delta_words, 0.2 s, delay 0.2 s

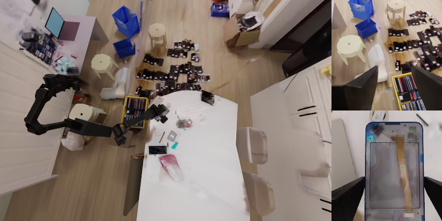R -37 1087 245, 27 93 25, 68 0 -73, 70. L -734 901 473, 23 66 72, 95 0 -30, 44. Camera 1182, 1 97 24, 100 -1 0

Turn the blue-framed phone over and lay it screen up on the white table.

R left 9 up 17 away 3 cw 11 close 11 L right 0 open 1
